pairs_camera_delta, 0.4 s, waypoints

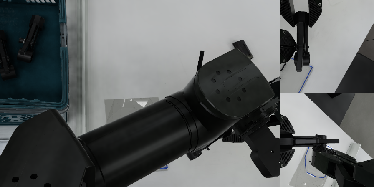R 180 79 801, -72 49 49, -53 -85 5, 30. L 124 82 767, -10 37 93, -82 49 -29, 0. Camera 846, 24 -27 -93

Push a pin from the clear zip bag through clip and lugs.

R: position x=+0 y=-2 z=-1 rotation rx=+0.2 ry=+0.0 rz=+0.3 grip=-30 | L: position x=-21 y=-22 z=+0 rotation rx=+0.4 ry=+0.7 rz=-3.2 grip=+21
